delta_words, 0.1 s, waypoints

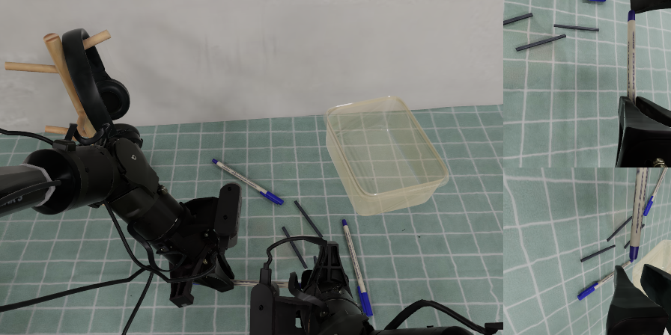R 66 538 200, -2 80 60, 5 -59 80, 20. L -56 539 214, 48 85 -22, -6 -21 -97, 8. Camera 641, -3 80 60, 100 4 0

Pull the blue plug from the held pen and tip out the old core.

R left 15 up 1 tipaway 0 open 1 L right 0 tipleft 1 close 8
